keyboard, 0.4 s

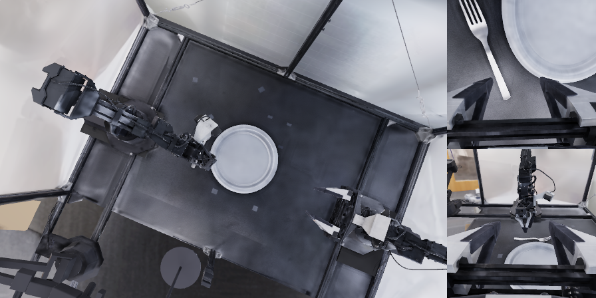R 247 720 -80, -92 -4 38, 38 0 93, 61. L -69 942 65, 25 97 -3, 75 -22 -63, 61. Camera 1027, 0 100 8, 100 0 0

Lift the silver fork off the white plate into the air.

L> a12 f16 w10 i5 q12 j8
